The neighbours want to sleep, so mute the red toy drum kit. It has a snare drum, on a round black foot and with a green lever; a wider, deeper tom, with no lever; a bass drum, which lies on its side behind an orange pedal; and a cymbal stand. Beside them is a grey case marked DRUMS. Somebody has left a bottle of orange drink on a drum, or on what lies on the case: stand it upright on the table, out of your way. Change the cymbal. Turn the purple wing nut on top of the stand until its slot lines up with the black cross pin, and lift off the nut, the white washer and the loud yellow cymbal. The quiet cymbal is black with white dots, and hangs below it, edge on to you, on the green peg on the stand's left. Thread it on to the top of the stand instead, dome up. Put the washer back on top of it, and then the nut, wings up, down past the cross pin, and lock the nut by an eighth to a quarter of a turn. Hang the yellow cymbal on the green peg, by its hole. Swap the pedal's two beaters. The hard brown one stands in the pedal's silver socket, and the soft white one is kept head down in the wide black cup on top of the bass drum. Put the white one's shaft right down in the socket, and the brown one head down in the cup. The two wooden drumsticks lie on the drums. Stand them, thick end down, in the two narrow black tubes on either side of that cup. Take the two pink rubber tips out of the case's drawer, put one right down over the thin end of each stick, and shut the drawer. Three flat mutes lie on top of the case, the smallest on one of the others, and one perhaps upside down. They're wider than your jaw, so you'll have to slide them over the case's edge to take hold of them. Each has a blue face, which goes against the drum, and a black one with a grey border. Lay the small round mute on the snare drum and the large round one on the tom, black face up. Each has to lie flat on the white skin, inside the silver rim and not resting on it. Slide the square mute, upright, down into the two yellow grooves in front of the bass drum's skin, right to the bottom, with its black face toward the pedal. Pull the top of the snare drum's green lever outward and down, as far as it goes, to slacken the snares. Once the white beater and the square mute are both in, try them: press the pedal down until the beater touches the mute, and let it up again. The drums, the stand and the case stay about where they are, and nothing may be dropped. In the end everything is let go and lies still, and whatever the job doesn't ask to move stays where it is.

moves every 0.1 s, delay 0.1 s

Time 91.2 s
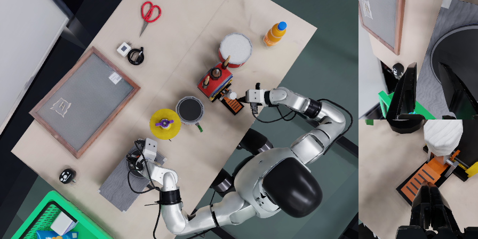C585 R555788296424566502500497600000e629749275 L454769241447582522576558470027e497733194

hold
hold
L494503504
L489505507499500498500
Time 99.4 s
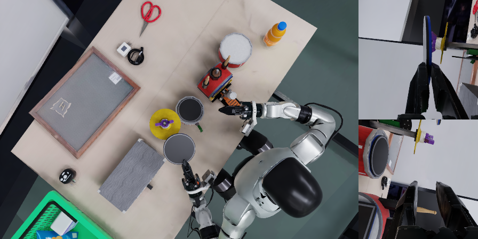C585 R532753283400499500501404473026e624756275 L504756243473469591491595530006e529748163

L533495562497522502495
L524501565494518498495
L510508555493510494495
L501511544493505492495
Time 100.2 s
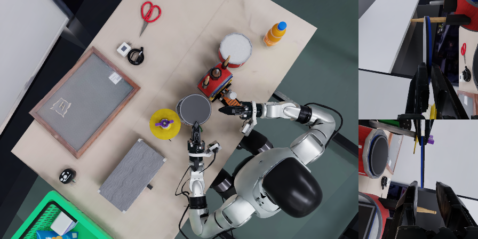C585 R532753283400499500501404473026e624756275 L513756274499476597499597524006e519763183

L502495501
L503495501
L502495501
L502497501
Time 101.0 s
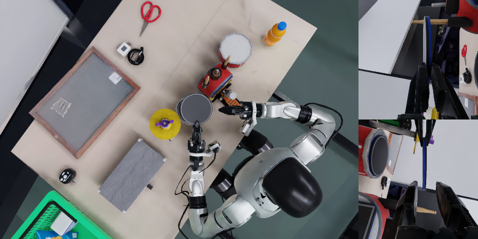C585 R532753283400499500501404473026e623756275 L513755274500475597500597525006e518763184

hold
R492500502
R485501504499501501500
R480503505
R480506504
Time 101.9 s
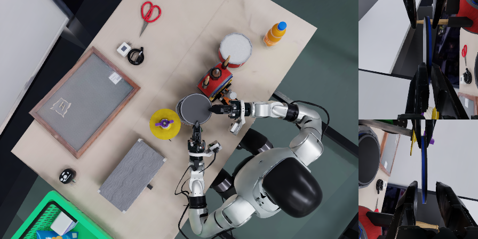C585 R522752284400497500503404473026e614760278 L513755274500475597500597525006e518763184

R499503501
hold
R500501501500500499474
R500500501500500500474
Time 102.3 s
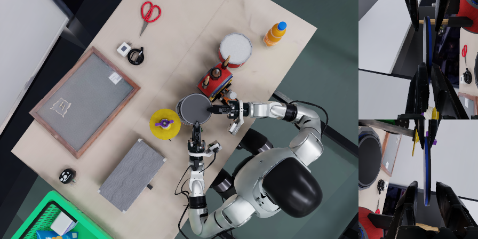C585 R521753284400498500502404474019e613761278 L513755274500475597500597525006e518763183

R500500501500500500488
hold
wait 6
L500500501500500500516
L500500501500500500516
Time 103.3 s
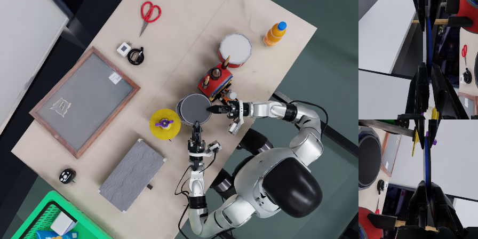C585 R521753284400498500502404473006e613761278 L513755274500475597500597525007e518763183

L500500500500500500512
R500498498
R500498498
R500498498
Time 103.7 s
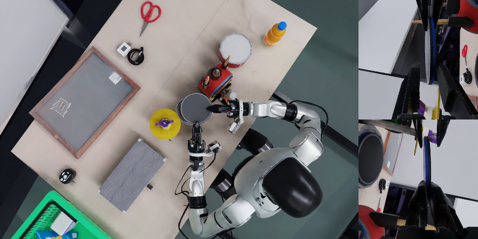C585 R521754284400499501501404473006e613761278 L513755274500475597500597525020e518763183

R500499499
R500499499 L500503490
L500506480
L495511466500495493514
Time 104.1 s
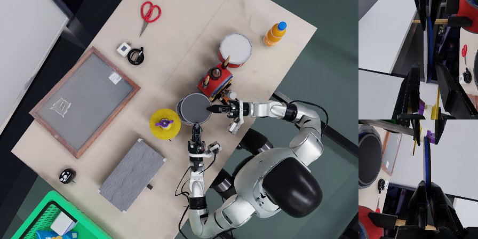C585 R521753284400498500502404473006e613761278 L513756272500475597500597525020e519762181

L490513459500491487514
R514500504500503500496 L479515458498483475508
R528499508500506501496 L470516461497477467500
R547495516500511503496 L465516461498473461500
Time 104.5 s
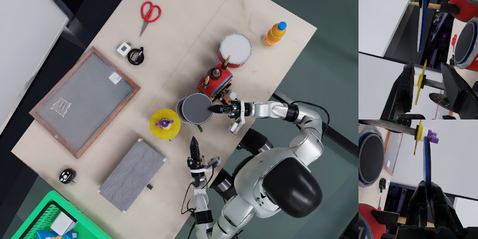C585 R524754285400499503500404474006e616760276 L509763258481481596517596522033e526757170

R558490521501514506496 L464518460498472460500
R564490527501517508496 L464520458499473459500
R563488531501519510496 L465521456499473458500
R560492540500521512496 L465522453500473457500
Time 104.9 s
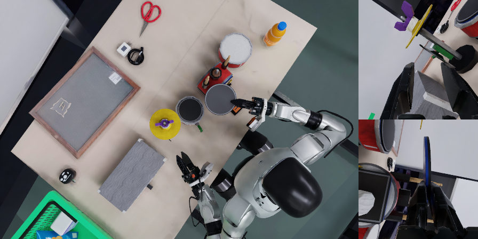C585 R543755291402497518498403475006e632753267 L499768245448498586548582531033e535753164

R558496545499523512496 L467522453501474457500e521491492
R551506555495525511495 L468524452502474457500e514496496
R545512559492526510496 L469526452502474457500
R528522565487524505496 L472529452502475455500
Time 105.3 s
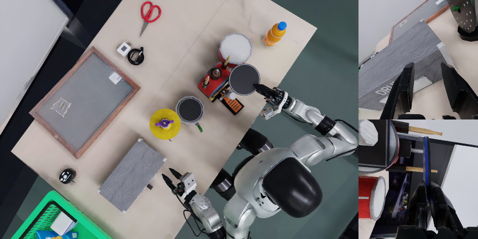C585 R562754306412485545505403477006e638748257 L487775229430529565569550552033e542750161

R515530568484522501496 L473532452503475455500
R495537564480517493496 L479529458502479461500
R484543559478513487496 L484525464502482468500
R481537543481507485496 L492515477501489481500
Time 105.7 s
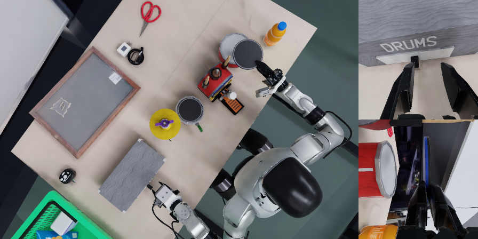C585 R565763332427494568502400494006e630755266 L476785213438564546565509575033e536751162

R485532530485504486496 L497508486500494491500
R495521515491502491496 L499503492499498497500
R500511507496501495496 L499501494
R503504503 L499501494
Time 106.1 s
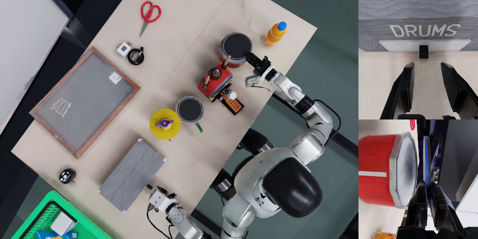C585 R559772341431515570489401509006e623756275 L476788210444570544561500579033e533751163

R502500502 L498501495
R502498502 L499501496
R502498502 L499501497
R501498502
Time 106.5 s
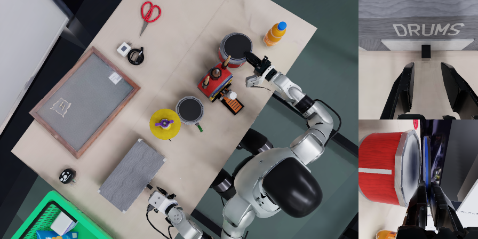C585 R559773341431516570487401510006e623756275 L475788209444571543560500580033e533751162

R501498502
R501498502
hold
hold
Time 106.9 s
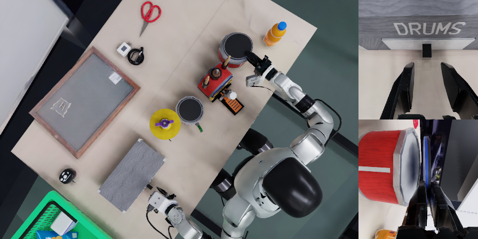C585 R560773342431516571487401510006e623756276 L475788209444571543560500580033e533751163

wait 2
R499502500500499501495 L494507505
R498504500501498501495 L488515510501501500500
R498505500501497501495 L486521512
R497507499500496500495 L487522510
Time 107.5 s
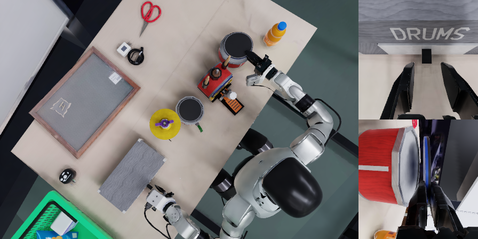C585 R560773342431515570488401509006e623756276 L473791211444570544561499579033e531752164

R498509498500497500495 L492515506
R499509499 L497508502
R499507499 L500503501499501500466
R498505498 L500500502500501501466
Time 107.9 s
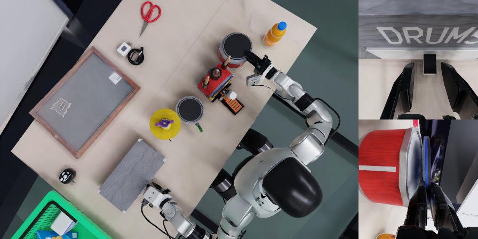C585 R560775343429515569488401509006e622756277 L470795212445571544561499580027e529754166

R498503498 L500500502500501501480
R498502498 L500500501500501501487
R498502498 L500500501500501501487
R498502498 L500500501500500500487
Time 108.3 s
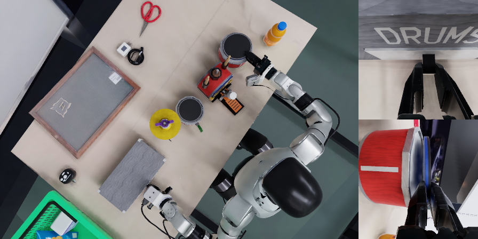C585 R559776342429515569489401509006e622756277 L470795213445571544561499579014e529754166

R498500498499499499514
R499499499498499498510
R499498499496500496506 L503500499
R500500500495500495500 L506500496
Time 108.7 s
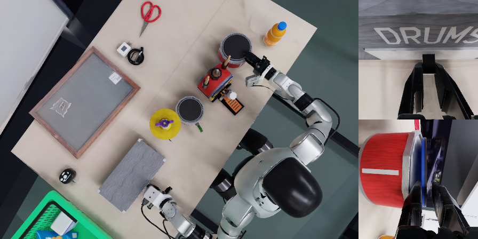C585 R559776342428516568487401510015e622756277 L470795213445571544562499579014e529754166

R501500500493501494500 L513499492
R502502501492501493500 L517499488
R501502501491501492500 L524499483
R501502501491500491500 L529499479
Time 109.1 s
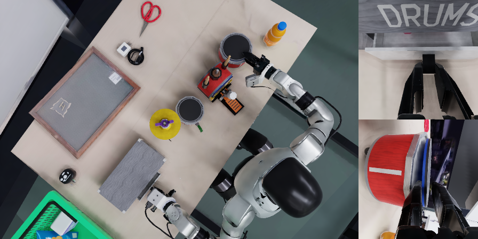C585 R559777341430528566478404517015e622754278 L474795209445571544561499579014e534752164

R503502499491500492500 L529498479
R505502496492501493500 L527498480
R508501494494501495500 L521498486
R510500493496501497500 L515498490
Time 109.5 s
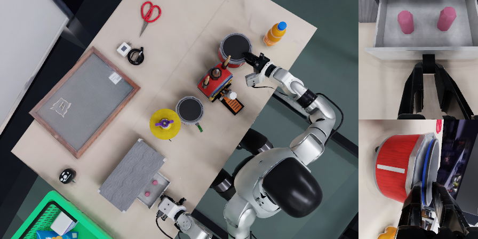C585 R560777340433540562469409526015e623752279 L484795202444571544561499579014e544748160

R512497492497501498500 L508499495
R512494491 L504499498
R513491491 L502499499501500500521
R512488491 L502499499501500500521
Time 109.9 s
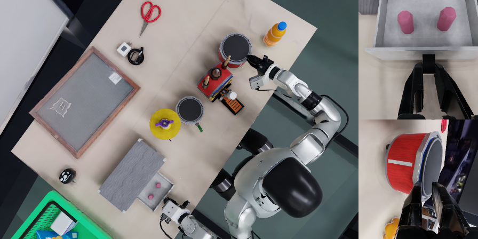C585 R564777337434544561466410529015e627750278 L487795200444571544561499579015e548747159

R508490495 L502489499500500500516
R503494498 L502479498
R502498501 L502472500
R503500501 L501470501
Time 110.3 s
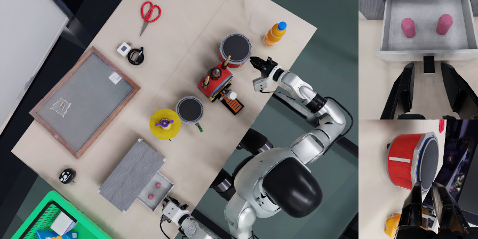C585 R565774335434544561467410528015e629748276 L487791199444570544562501579033e548744158

R503500501 L501481500
R503500501 L501491500
L501498500
hold
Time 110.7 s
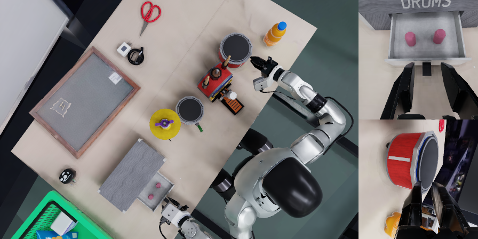C585 R566774335434544561467410529015e629748276 L487785200444570544562500579033e548741157

hold
hold
hold
hold
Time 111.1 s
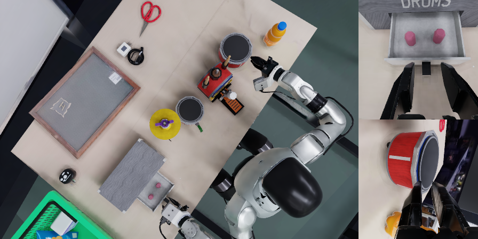C585 R566774335435544561467410529015e630748276 L487784200444570544562500579033e548741157

hold
L489499500502502503495
L477499499504503506495
L469504497504502506500
L471510495503499503500
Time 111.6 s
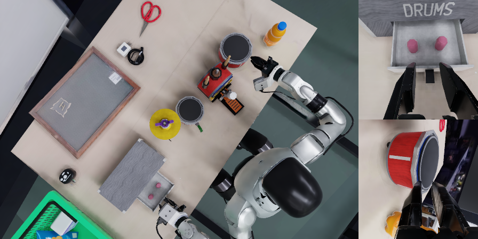C585 R566774335435544561467410529015e630748276 L484784200443567547563499578029e547742157

L482509496
L492505496
L499502498
hold
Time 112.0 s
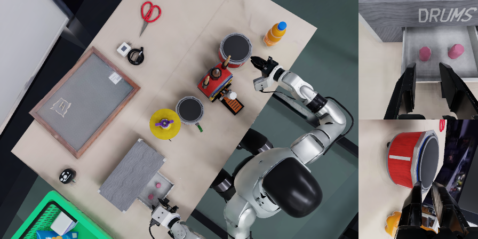C585 R566774335435544561467410529015e630748276 L477786199441565548562498578029e542745158

hold
R492496489498496503513 L493506504
R484491478496492507513 L488512509499498501500
R471484461493485512508 L484516511
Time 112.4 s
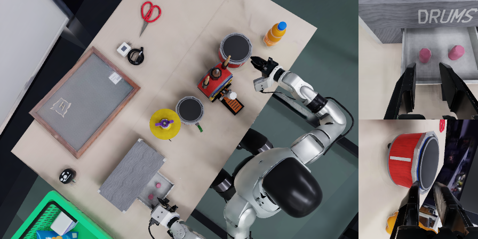C585 R565773334433544560468410530023e630748275 L475787200441564549562498578029e541746159

R462480449491481517500 L486518510
R457480442489478520500 L492513504
R457481439489476521500 L497507500
R457483437489475521500 L499502500
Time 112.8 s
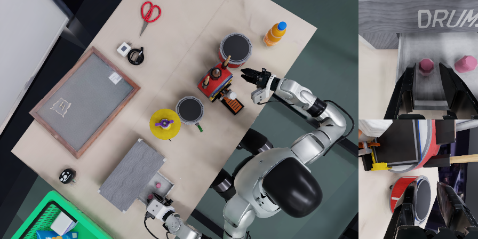C585 R553767317415535539478408534028e630750273 L471792203440565547561499579029e536750161

R457485436489474522500
R458487435488474522500 L499500501500500501471
R459489434488473522500 L499499501500500501471
R460492434488472522500 L499499501500500501483
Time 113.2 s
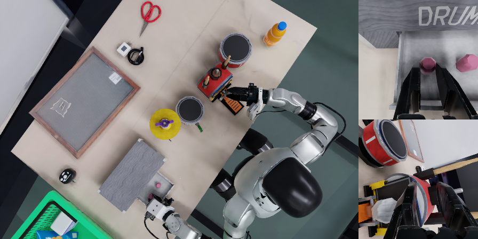C585 R538761296401513509492409540028e624756273 L471792203440565547561499579018e536750162

R461493434488472522500 L500500500500500500483
R462496433489471520500 L500490500500500500483
R463497432491471520500 L500480500
R471499441493475516500 L505467508504503501490
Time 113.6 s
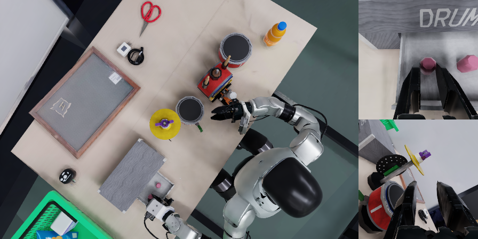C585 R526757278403488481501413550028e613763274 L471792203440565546561500579018e536750161

R478502451495479512500 L511460516508506503490
R489503469497487506500 L523462532515513507490
R496501482498492502500 L532465545521519510490
R500500489499496501500 L536467552525523512490
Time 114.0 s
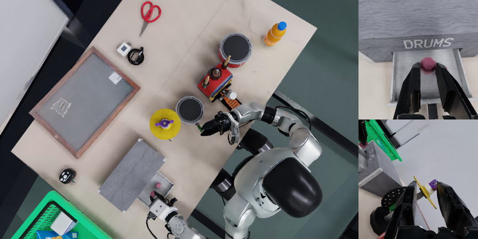C585 R517757262413471461503417556028e599767274 L476779210442556559568495573018e539747160

R500497491499497501500 L538469553525524513490
R499496492499497502500 L540470553524524513490
R499496492499497502500 L542470554524524513490
R499498494 L543470554524525512490
